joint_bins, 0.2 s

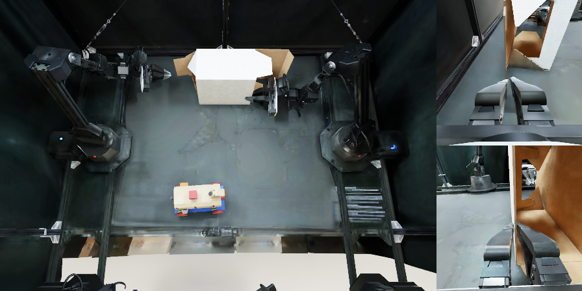R joints -50 33 50 -48 -88 5, 185 -88 69, 1 100 4, 100 -1 -1, 3. L joints 82 13 52 83 -66 -27, 281 229 76, 14 -94 -32, -99 -15 -1, 0. Camera -315 26 1022, 30 0 -95, 0 -100 0

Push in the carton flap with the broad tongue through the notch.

128 129 128 128 127 127 0 132 144 97 155 115 112 0
